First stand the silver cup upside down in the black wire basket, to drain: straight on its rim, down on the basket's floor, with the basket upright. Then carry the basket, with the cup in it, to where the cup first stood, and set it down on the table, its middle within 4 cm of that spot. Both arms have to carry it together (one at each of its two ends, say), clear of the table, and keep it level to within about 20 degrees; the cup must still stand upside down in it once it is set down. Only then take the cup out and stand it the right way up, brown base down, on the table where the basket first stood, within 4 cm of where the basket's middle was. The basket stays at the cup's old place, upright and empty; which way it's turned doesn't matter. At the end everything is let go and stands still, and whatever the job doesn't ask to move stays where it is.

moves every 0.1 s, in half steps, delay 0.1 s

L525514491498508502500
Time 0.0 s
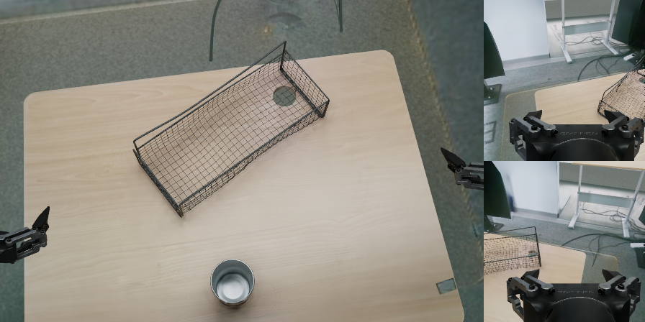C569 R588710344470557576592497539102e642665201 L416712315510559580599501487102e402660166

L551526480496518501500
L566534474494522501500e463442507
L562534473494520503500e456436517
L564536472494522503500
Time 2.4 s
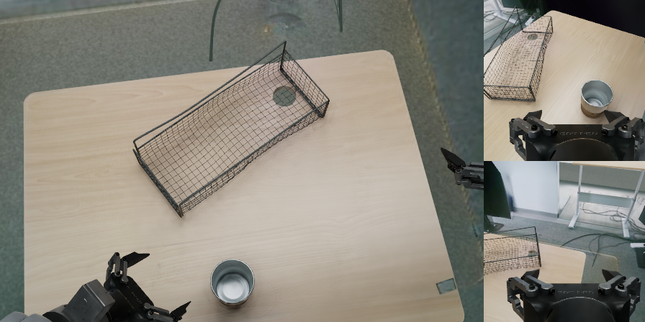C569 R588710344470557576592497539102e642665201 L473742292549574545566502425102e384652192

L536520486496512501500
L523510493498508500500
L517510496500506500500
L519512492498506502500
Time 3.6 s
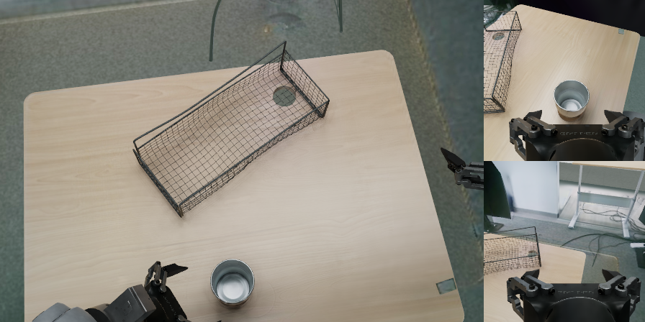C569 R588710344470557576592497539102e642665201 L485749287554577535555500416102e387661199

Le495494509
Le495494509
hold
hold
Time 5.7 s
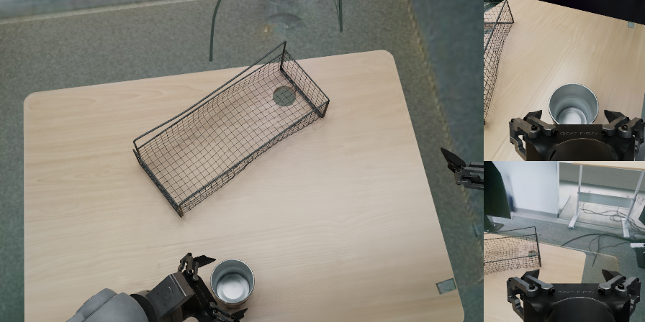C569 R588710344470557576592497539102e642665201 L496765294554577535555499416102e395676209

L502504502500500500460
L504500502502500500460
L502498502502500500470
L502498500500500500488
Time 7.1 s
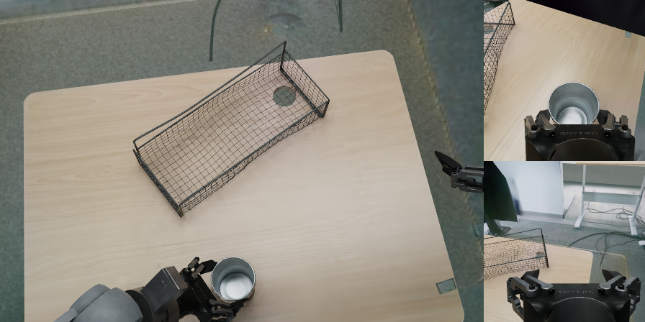C569 R584710342464556574592506540102e642665201 L497761294559574533557491419073e394675209

R461518473491496525500 L498442502483488472490
R454518468488496531500 L497442506484488470490e480470496
R451516470490496533500e504488497 L497448512486486470490e482474498
R453514472490496531500e510484501 L494456513485486472490
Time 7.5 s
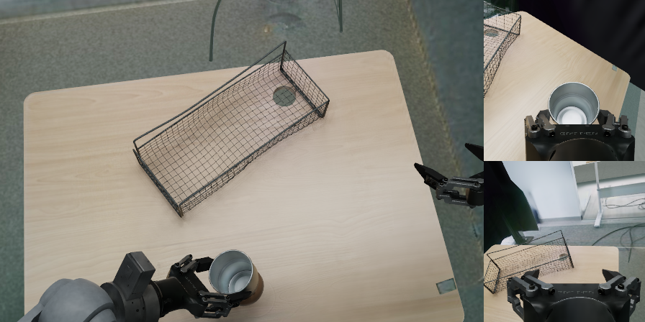C569 R574711337450551570587528542102e643662200 L498749294572562531560467427073e391670206

R454520468488496529500 L496462518483486472490
R451516470490496531500 L496466518483486472490
R451514470490496533500 L495468524483486472490
R453514472490496531500e496510501 L499470522484486470490
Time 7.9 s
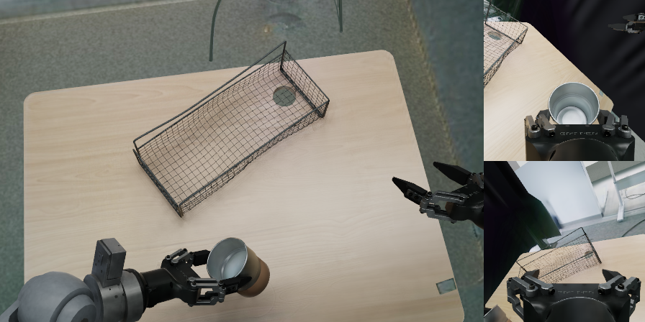C569 R565713331438544565578547542102e643662199 L498741296580551531558448437073e390668205

R453514472490496531500e494512503 L499472526484486470490
R451516470488496531500 L499476526483486472490e507512505
R453514474488498533500 L498478530483486472490e507512507
R451512474490496533500 L500478530484486470490
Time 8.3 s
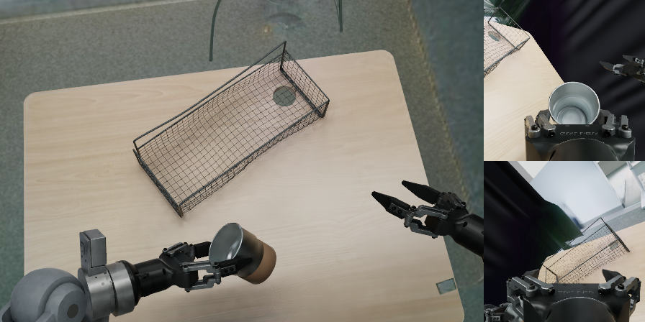C569 R553716324426532559561569540102e640666199 L500733301587534534548426452073e392672205

R451514474490496531500 L500480532484486470490
R453516472490496531500 L498480532483486472490
R451514472490496533500 L500482532483486472490
R453514474490498533500 L500482530484486470490
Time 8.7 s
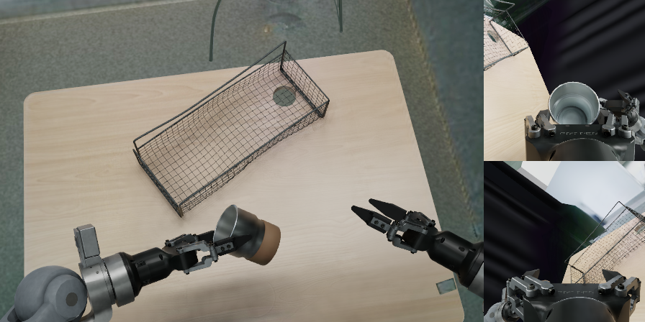C569 R543717318418517555542583536102e635673199 L501728308590519540534412466073e396676205

R451514474490498531500 L500482530482486469490e513516510
R455514476490496529500 L499484528483488474490e507510511
R472510484494498519500 L500490518492492485490
R479508489494498515500 L500490516492492485490
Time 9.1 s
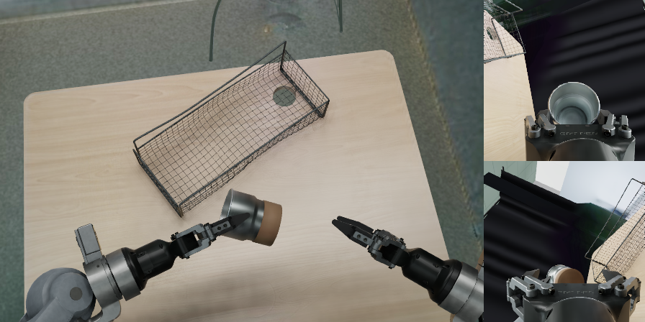C569 R533719313415503552522592532102e629679198 L502724313588506546518404479073e399680206

R477504487494498515500 L500488518490492483490
R477508487494498513500 L500490516492492483490e503504510
R483506490497498512500 L498492514494494487490e496498514
R487504494497500510500 L499498508495498493490
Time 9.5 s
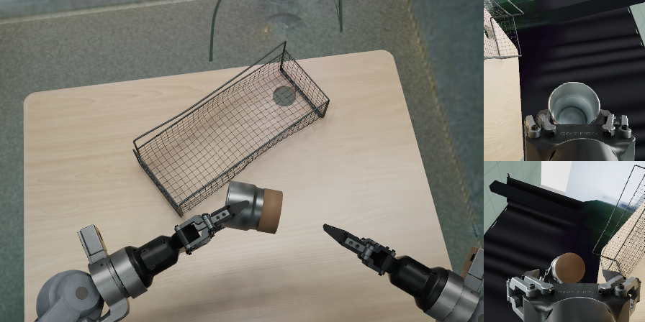C569 R529720311414496551513595529102e626683199 L503721316586498551506401486073e401682207

R487504494497500508500 L497494510497496494490
R487504492497498508500 L499494510497496494490
R487504492497498508500 L499496510495496493490
R487504492497500510500 L499496510495496491490e497496512
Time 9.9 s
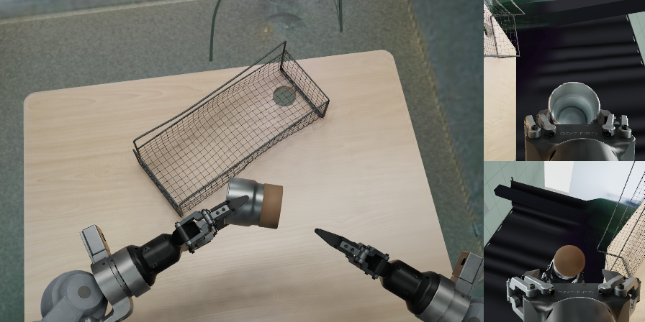C569 R527721309414492550507596527102e624685199 L503720317585496553502401489073e401682208

R491502495497500508500 L499498506499498494490e492494513
R496502498e505500507
Re509496507 L494500503
L496500503
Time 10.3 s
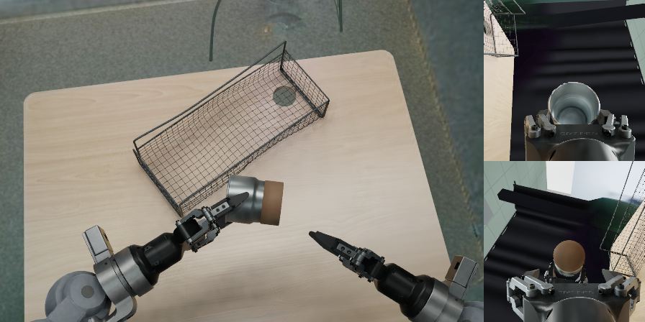C569 R525721309414490551503597526102e623685199 L503719318584494554498400491073e401682209

L496500503
L498500502
L498500502
hold
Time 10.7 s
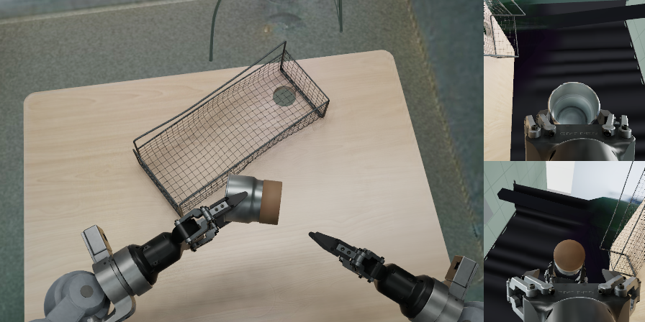C569 R525721309414490550503597526102e623686200 L503719318584494554498400490073e400682209

R484498516
R468492530
R455488535
R454488529
R457490523
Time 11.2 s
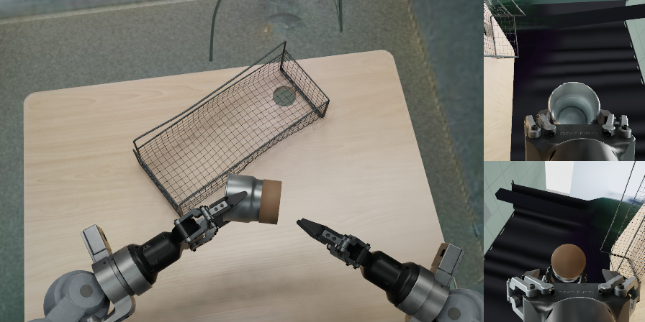C569 R520720313414490551504597526102e620689202 L503719319584493554498400490073e400682209

R466494516
R477496509
R483498508
R483500508e499504512
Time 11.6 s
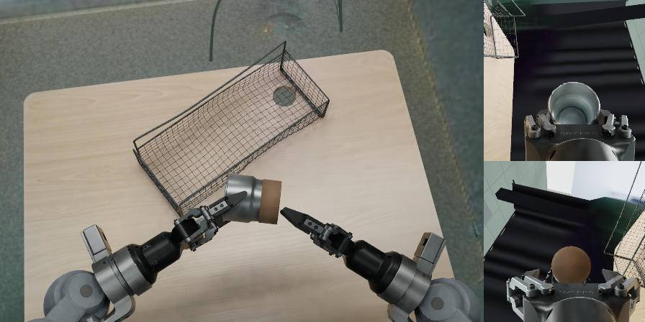C569 R513719317414489551503597526102e616693205 L502719319584494554499400490073e400682209

R483500508e501504512
R485500506
R487500508
R487498508
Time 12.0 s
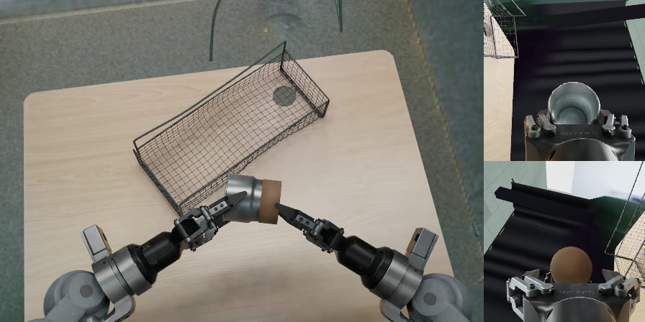C569 R510719319414490550504597526102e616694208 L502719319584494554499400490073e400682209

R487498506
R492500503500500498460
R496502501500500498460
R498498500500500500462
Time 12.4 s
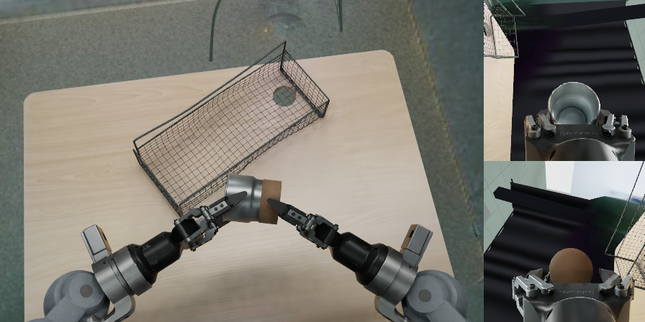C569 R509719320414490551504597526083e614695208 L502719319584494554499400490073e400682209

R498498500500500500481
R498498500500500500488
R498498500500500500488
R498498500500500500488
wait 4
L502500498500500502528
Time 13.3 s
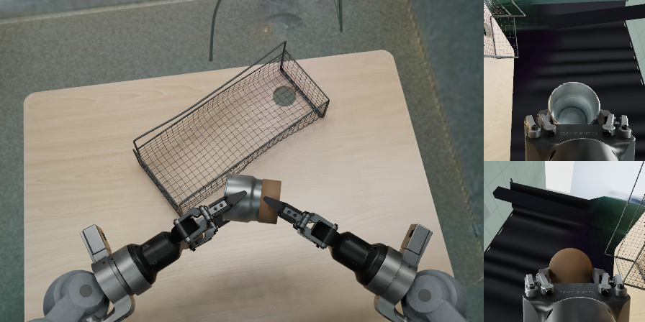C569 R509718320414490551504597526068e614695208 L502719319584493554498400490073e400682209

L502500498500500502528
L500498500500500500522
L498500500498500500506
hold
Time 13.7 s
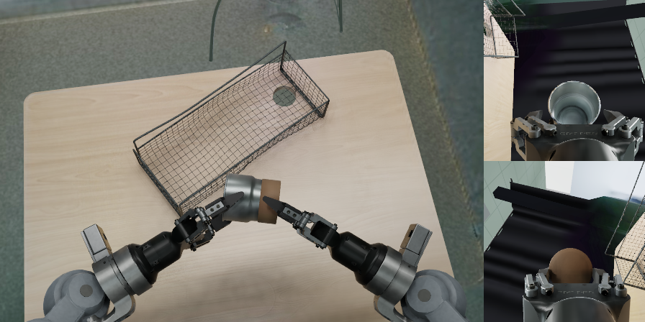C569 R508718320414490551504597526068e614695208 L503719318584494554499400490100e400681209

hold
hold
L476502485498498502500
L452504468497498506500
R509502505501498494490 L437512470492494515460
